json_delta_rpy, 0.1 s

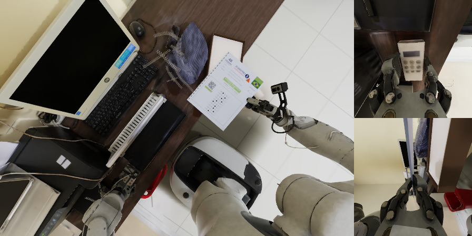R 153 -469 126, 99 16 1, 0 1 -100, 2. L 363 151 30, 1 -13 -99, -100 -1 -1, 55. Camera 373 -218 780, -3 -1 -100, -81 -59 3

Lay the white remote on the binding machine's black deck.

{"right": {"position": {"x": -1.1, "y": -24.8, "z": -1.6}, "rotation": {"roll": 0.2, "pitch": -0.2, "yaw": -0.2}, "grip": 0.00}, "left": {"position": {"x": -1.8, "y": -17.5, "z": 7.1}, "rotation": {"roll": 0.0, "pitch": -0.9, "yaw": 3.7}, "grip": 0.12}}
